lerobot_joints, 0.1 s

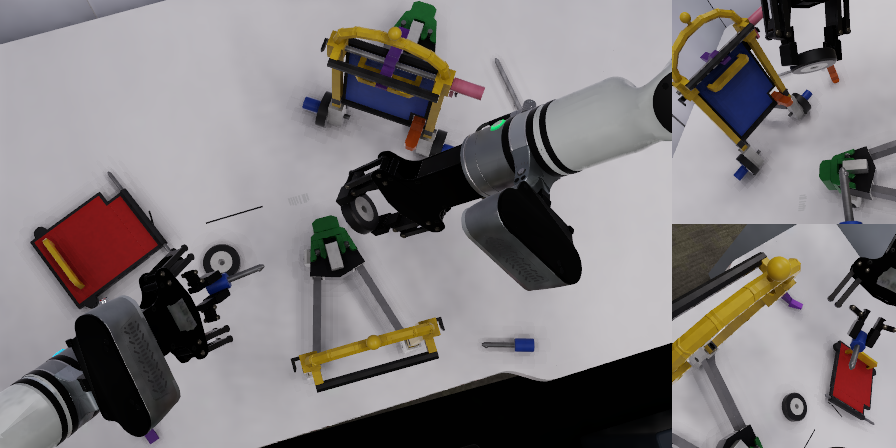R joints 32 100 -101 -82 73 72 248, 364 -40 223, 14 65 -75, 61 54 58, 43. L joints -32 -63 161 99 137 -1 -164, 336 126 191, 41 -62 -67, -90 -17 -39, 14. Camera 163 50 978, 25 -7 -97, -27 -96 0
{"right_j1.pos": 32.5, "right_j2.pos": 99.5, "right_j3.pos": -100.8, "right_j4.pos": -82.0, "right_j5.pos": 72.9, "right_j6.pos": 71.8, "right_j7.pos": 247.5, "right_grip.pos": 69, "left_j1.pos": -32.5, "left_j2.pos": -63.1, "left_j3.pos": 160.6, "left_j4.pos": 99.0, "left_j5.pos": 136.6, "left_j6.pos": -1.4, "left_j7.pos": -164.1, "left_grip.pos": 23}

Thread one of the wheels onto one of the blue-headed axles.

{"right_j1.pos": 35.7, "right_j2.pos": 104.5, "right_j3.pos": -95.0, "right_j4.pos": -81.0, "right_j5.pos": 73.2, "right_j6.pos": 74.5, "right_j7.pos": 261.9, "right_grip.pos": 0, "left_j1.pos": -46.8, "left_j2.pos": -65.1, "left_j3.pos": 178.0, "left_j4.pos": 73.8, "left_j5.pos": 148.8, "left_j6.pos": -38.5, "left_j7.pos": -193.4, "left_grip.pos": 0}
